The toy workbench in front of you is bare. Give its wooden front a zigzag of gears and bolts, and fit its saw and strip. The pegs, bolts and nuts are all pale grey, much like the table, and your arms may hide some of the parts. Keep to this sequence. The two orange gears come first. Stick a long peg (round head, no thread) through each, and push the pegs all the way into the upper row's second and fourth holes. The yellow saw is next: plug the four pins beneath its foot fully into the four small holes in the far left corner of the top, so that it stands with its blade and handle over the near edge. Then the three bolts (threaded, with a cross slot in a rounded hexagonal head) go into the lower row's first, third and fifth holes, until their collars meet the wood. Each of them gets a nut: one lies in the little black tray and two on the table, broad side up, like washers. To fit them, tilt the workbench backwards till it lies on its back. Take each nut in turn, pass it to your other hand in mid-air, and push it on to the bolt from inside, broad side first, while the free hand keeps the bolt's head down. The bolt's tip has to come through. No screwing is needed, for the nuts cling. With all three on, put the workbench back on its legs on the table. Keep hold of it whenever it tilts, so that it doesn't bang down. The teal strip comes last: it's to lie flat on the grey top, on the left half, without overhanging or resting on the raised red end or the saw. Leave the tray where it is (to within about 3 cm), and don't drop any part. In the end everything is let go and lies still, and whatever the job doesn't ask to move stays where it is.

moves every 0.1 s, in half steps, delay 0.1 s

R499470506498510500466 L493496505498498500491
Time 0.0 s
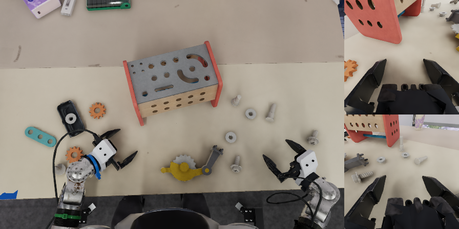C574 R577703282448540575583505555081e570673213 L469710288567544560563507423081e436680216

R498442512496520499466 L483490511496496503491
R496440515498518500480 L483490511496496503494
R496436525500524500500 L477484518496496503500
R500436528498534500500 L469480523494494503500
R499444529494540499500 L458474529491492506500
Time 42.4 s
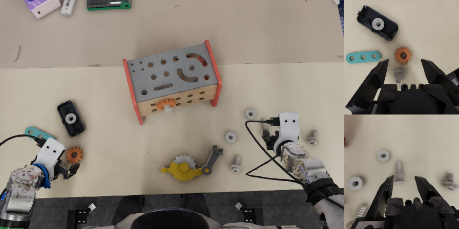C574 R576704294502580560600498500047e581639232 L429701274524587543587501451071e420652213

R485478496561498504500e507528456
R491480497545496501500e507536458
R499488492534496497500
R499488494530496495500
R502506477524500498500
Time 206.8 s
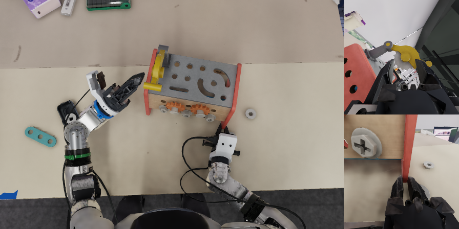C574 R541707300517533593598500482010e567678228 L484653316576459550494419441045e446679252

L501488480504480538500
L499502482504478538500
L499520484502476538500
L498528486502476540500
L496534488503474542500
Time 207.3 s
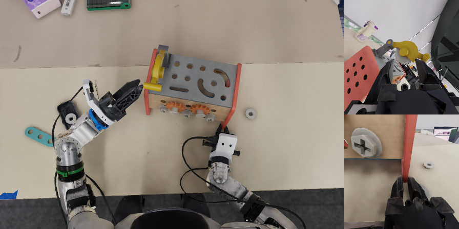C574 R541707300517533593598500482010e567678228 L484654312576481562529424441045e442681245

L496540488503474542500e502514473
L496546488502474540500
L496548488502474540500
L496552488501474542500
L498554488501474542500
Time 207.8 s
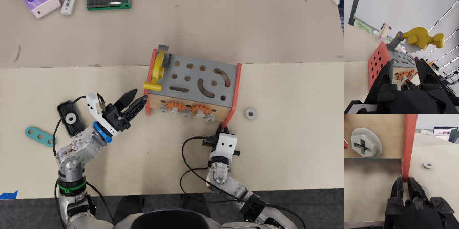C574 R541707300517533593598500482010e567678228 L484663308566502575561439448045e442683239

L496556488501474542500
L496560486502474540500
L496562486502474540500
L496566486502474540500
L496570486503474542500
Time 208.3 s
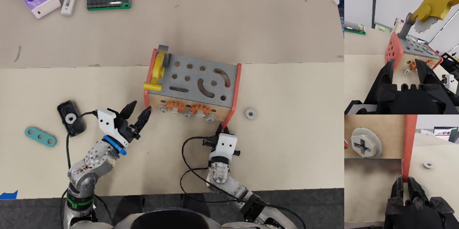C574 R541707300517533593598500482010e567678228 L483674306550517585582460459045e444685232

L496578486503474542500
L498580488502476538500
L498576490503480532500
L498572490500484526500
L499556492501488520500
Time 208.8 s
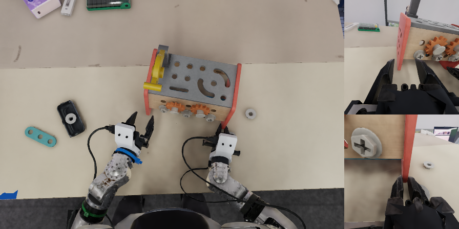C574 R541707300517533593598500482010e567678228 L483689303530527592595484473045e447687224

L499544492501492516500
L499540492500492514500
L499538492498494512500
L499534492500494510500
L499530492499496508500
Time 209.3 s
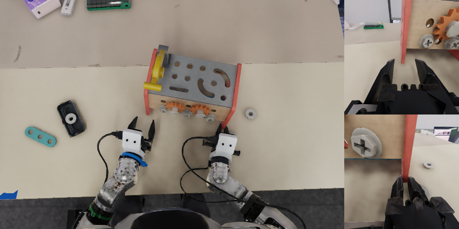C574 R541707300517533593598500482010e567678228 L483698302522529593598495479045e448688221

L499528494499494506500
L501526494497496507500
L501526492497496507500
L501522492499496506500
L499518492499498506500
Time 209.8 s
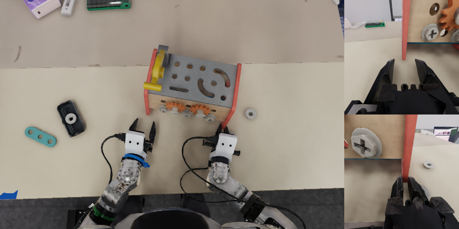C574 R541707300517533593598500482010e567678228 L483702302519529594598498481045e449688221

L501512494
L501510494
L501508494
L501508494
L501508494
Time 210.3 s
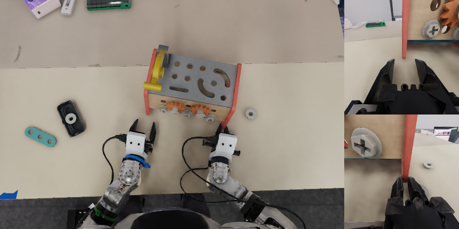C574 R541707300517533593598500482010e567678228 L483703302518530594598500482045e449688220

L501506496
hold
hold
hold
L502502514500498498488
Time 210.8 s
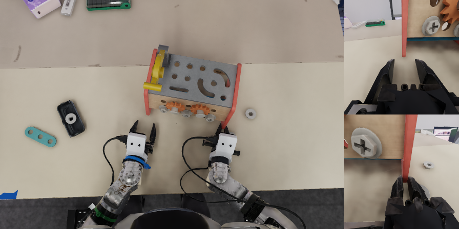C574 R541707300517533593598500482010e567678228 L483703301517530594598501482045e449688220

L504506526500498498488
L502506524500498500493
L502508522
L502506522
L504504524
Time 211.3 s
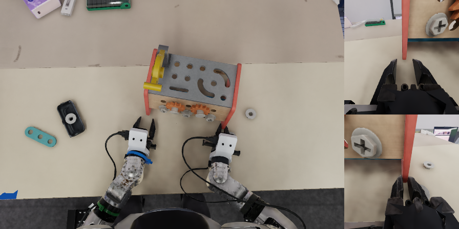C574 R541707300517533593598500482010e567678228 L483705305516530594599501483034e451689223

L500502514
L502502512
L502502514
L503502520
L503502520
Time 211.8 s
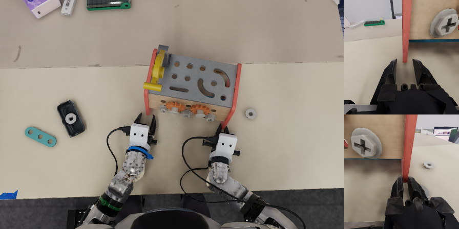C574 R541707300517533593598500482010e567678228 L484706309516531594599501483034e452689226

L502500514
L501500508
L501496504
L501494504
L501494504
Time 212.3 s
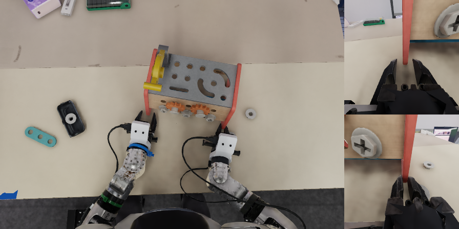C574 R541707300517533593598500482010e567678228 L484707310515531594599501483034e453689228

L501494504
L503496504
L500496502
hold
hold
hold
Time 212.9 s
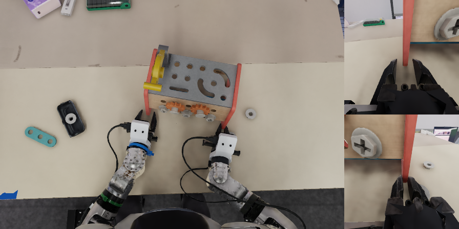C574 R541707300517533593598500482010e567678228 L484706310516530594599500483034e453689228

L500500500500500500466
L500500500500500500466
L500500500500500500481
L500500500500500500490
L500500500500500500490
